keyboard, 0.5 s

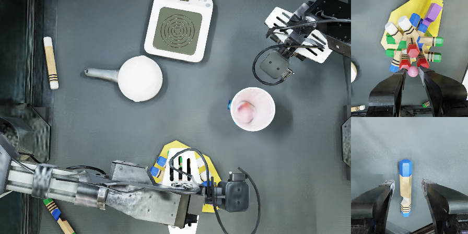R 229 808 229, 0 100 -1, -78 0 63, 37. L -31 678 -89, 0 100 0, 1 0 -100, 15. Camera 863, -5 100 7, 100 6 0

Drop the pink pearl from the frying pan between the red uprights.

R> a1 L> f1 s1 x15
